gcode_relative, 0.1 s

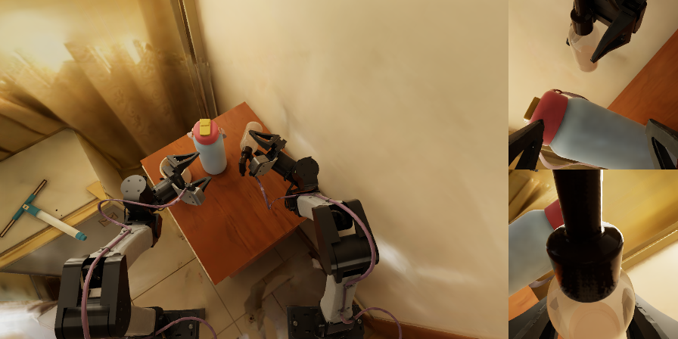R 470 -26 214, 58 80 15, 34 -41 85, 48. L 400 109 191, 62 -78 -9, -45 -26 -85, 84. Camera 78 -18 927, 39 -2 -92, -3 -100 2

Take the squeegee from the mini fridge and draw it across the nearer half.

T1 G91 G1 X-14.3 Y-13.2 Z5.4 A1.7 B4.6 C-3.7 S4.7
T2 G91 G1 X-0.3 Y25.2 Z-8.1 A-2.2 B3.7 C4.0 S78.9
